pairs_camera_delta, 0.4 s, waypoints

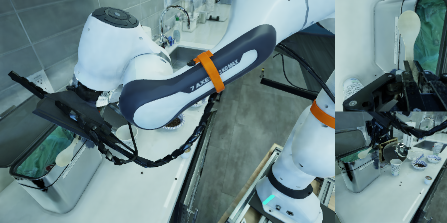R -242 62 504, -47 62 63, -86 -48 -17, 10. Camera 650, 0 -77 -64

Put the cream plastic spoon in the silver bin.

position x=-90 y=-4 z=+9 rotation rx=+0.5 ry=+1.5 rz=+0.5 grip=-10
